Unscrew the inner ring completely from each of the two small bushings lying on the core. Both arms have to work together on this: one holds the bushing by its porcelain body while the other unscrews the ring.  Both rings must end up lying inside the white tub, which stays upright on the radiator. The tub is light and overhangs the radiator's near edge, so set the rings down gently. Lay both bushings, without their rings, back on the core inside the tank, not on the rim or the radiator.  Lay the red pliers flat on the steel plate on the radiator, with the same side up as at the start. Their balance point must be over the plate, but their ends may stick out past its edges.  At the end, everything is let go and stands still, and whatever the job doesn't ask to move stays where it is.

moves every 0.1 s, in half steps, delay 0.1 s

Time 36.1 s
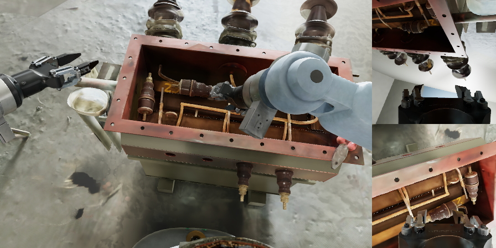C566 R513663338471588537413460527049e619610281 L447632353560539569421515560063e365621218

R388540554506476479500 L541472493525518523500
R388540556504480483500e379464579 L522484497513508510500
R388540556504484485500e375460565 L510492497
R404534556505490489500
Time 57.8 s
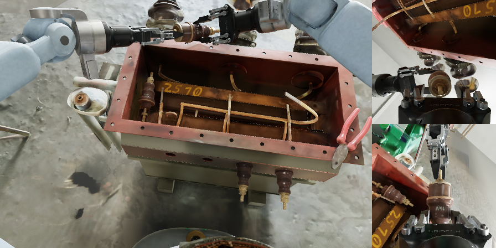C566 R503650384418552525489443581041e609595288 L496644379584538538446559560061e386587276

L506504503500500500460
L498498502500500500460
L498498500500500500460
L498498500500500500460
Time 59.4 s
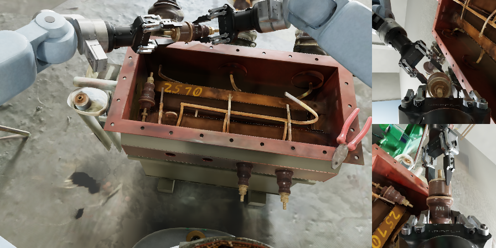C566 R502649384418552525489443581041e609595288 L496643378585537537477590463049e386586276

R504502502 L490502499398454456490e489514495
L494502499396454456490e487522495
L496502497398456456490
L500502496404458457490
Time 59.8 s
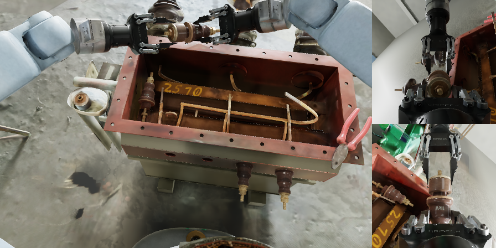C566 R503650384418552525488443581041e609595288 L494643378585538537521541411049e385588275

L500502498408458459490
L502504496408460459490
L502504496408460459490
L500504498407460461490
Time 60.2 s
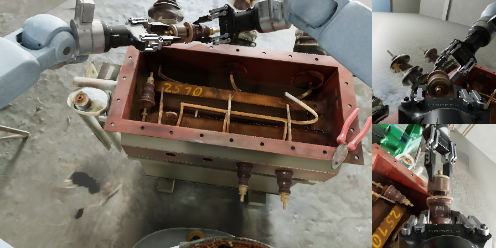C566 R503650384418552525488443581041e609595288 L494643378585537538551467420049e384590275

L500504496407460461490
L500502496447478478490e494514499
L502504496487496495490e496512498
L504502498
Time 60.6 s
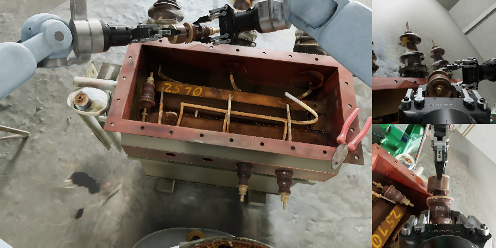C566 R503650383418552524488443581041e609595288 L494643377584538538553431451049e383592275

L502504498
L502504498
L502504498
L502502498
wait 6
L485496490
L470488483
L447476474
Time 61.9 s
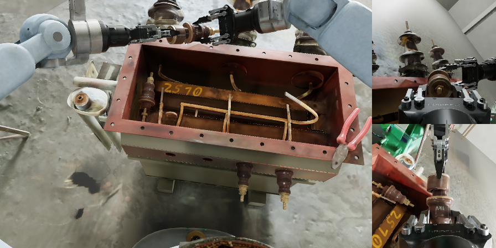C566 R502650383418552524488443581041e609595288 L491642376585538538553431450049e381593272

L434472470
L422468469506502503490
R499500494 L422462471513506508490e473490441
R500518486492504497490 L416470474529520523490e484480454
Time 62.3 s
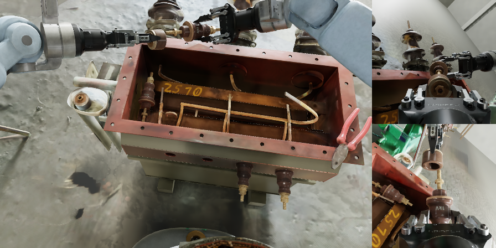C566 R503649384418552525489443581041e610595288 L478638368585540535553434446049e375594262

R504536479485508494490 L410482475543532537490
R514564464470516485490 L409504483543540543490
R521580453457524479490 L416518486542544545490
R529588436449530474490 L426534489534546548490
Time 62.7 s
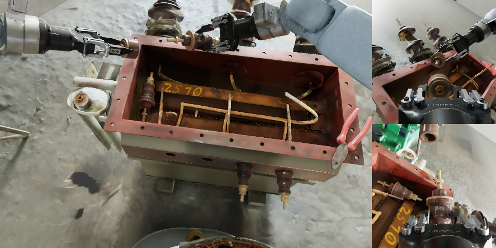C566 R507660379427564524497462592041e610593287 L461640361579557524546471416049e375589259

R534592427442534473490 L432540490528548549490e531446524
R526592432447530474490 L441546491522548550490e538440532
R518590445455526477490 L441552493518544552490
R500582470474512487490 L447556492514542553490
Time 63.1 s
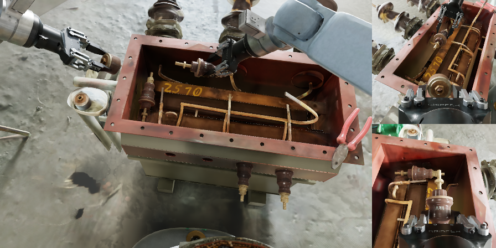C566 R512678367444582512516497599041e607592288 L448652357559580509518498402049e381580264

R489578491491502495490 L450556490510542553490
R488570499 L452560490506538554490
R488562497 L454564487504536552490
R490548497 L458564485502530546490
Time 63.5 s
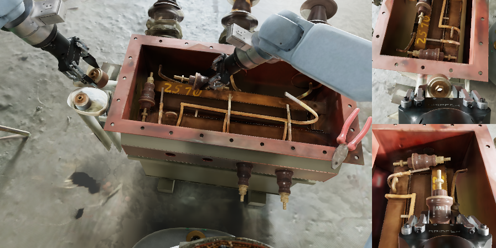C566 R510691367446583510518500598041e604596292 L438665355525597501488504401049e390573271

R494538497 L460562487501524542490
R494530497 L471550489500516530490e539474522
R494530497 L479536490498512520490e530480517
R498520496500498500514 L486516498501506510490
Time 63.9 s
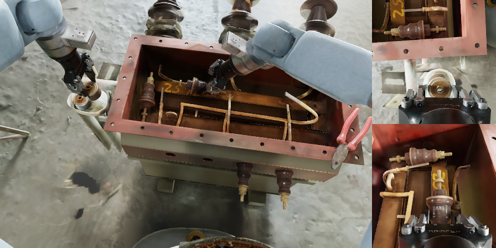C566 R508696367446583510518500598041e602599294 L431675352502600499475499403049e397568275

R502512496500498500514 L496504502
R502506496500500498512 L500498504
R503508494 L499496506
R501508492 L499496506
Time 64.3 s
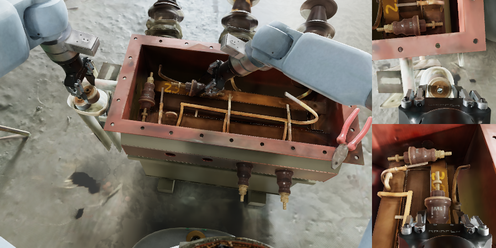C566 R508697368446583511518499598053e602600294 L431676352500600499474499403049e398567276

R501510492 L499496506
R501508494 L498496504
R501506494 L498498504
R502504496
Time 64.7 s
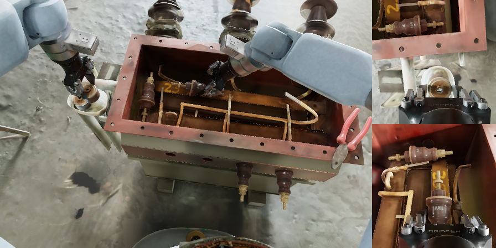C566 R508697367446584510517500598053e602600294 L431676352501600500474500403049e398567275

hold
hold
hold
R508484499 L502522498
R516468498 L504542498
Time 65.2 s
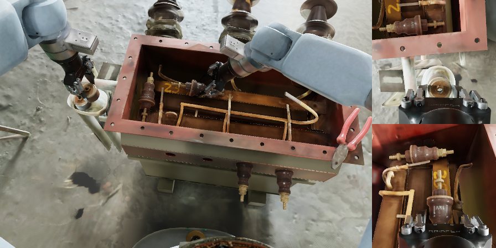C566 R508697366446584509517500599053e603598293 L431676353501600501474501403049e398568276

R524442501 L501560492
R528430499 L501564494
R539414503509490491500 L499558494
R547404508516482480500 L499550494
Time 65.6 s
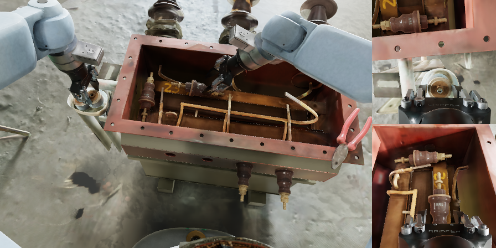C566 R514687366447585509516499599053e605593290 L431687353501600501474501403049e398571279

R560396527526470465500 L500538496
R571400540531460454500 L500532496
R579402541530458450507 L500518498
R591406539526462449507 L500508498
